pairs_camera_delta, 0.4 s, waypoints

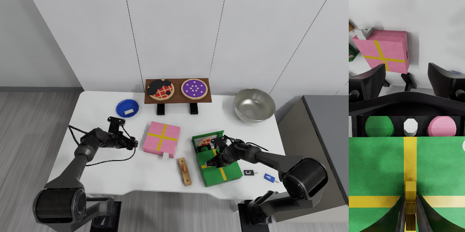R 210 213 948, -5 37 93, 97 -20 13, 11. L -201 113 900, 32 16 93, -93 -14 34, 67. Camera 982, 0 -55 -84

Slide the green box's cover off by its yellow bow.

R: grip=-11 | L: position x=+61 y=-7 z=+25 rotation rx=+0.1 ry=+9.6 rz=+13.2 grip=-10
